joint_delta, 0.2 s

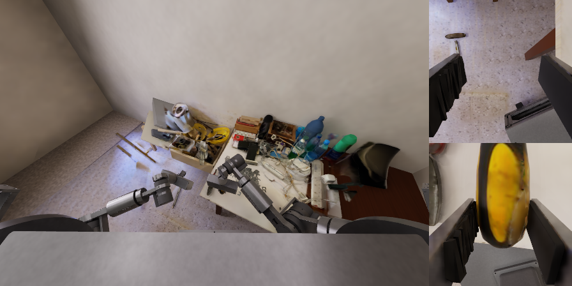R joints 122 -107 -103 -55 -18 91 55, 417 -47 77, 11 -4 -99, -31 -95 0, 33. L joints 71 81 -36 -93 0 86 -44, 461 181 115, 38 -17 -91, -42 -91 0, 51. Torso joints 134. Base. Camera 63 0 952, 64 0 -77, 1 -100 0

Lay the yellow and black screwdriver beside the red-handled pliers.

R516492467537517497600467 L500500500500500500500499 B500500500
